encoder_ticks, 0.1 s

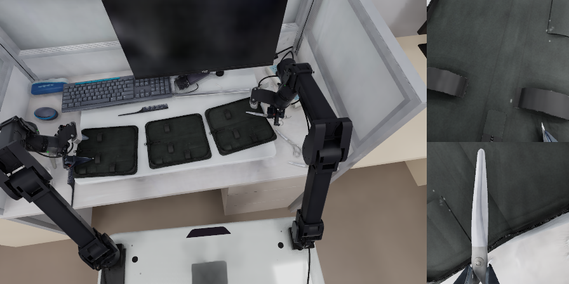R joints 1 119 105 -71 -12 -73, 423 -267 111, 7 22 -97, 96 -29 0, 12. L joints 33 125 96 -76 41 115, 367 413 73, 18 -65 -74, -97 -26 0, 88. Camera -82 -22 917, 46 -3 -89, -9 -100 -1
2055,3396,3244,1242,1908,1219,12,2429,3470,3142,1187,2519,3358,88

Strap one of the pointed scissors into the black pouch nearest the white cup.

2099,3421,3274,1207,1899,1143,5,2423,3482,3134,1211,2491,3347,88
